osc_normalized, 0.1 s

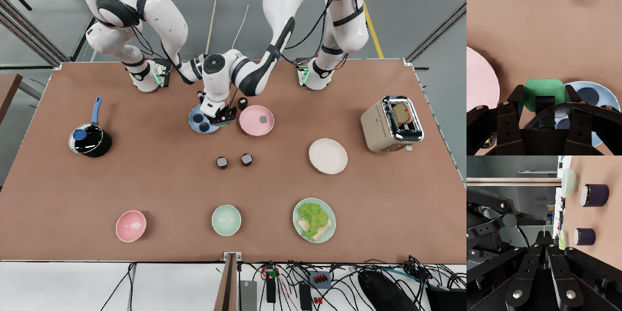R 363 -41 159, 97 23 0, 0 0 -100, 3. L 377 -37 168, 0 0 -100, 23 -97 0, 49. Camera 822 24 940, -33 -1 -94, 0 100 -1

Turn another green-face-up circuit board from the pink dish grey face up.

[0.000, 0.000, 0.000, 0.000, 0.000, 0.000, 1.00, 0.000, 0.000, 0.000, 0.000, 0.000, 0.000, 0.05]
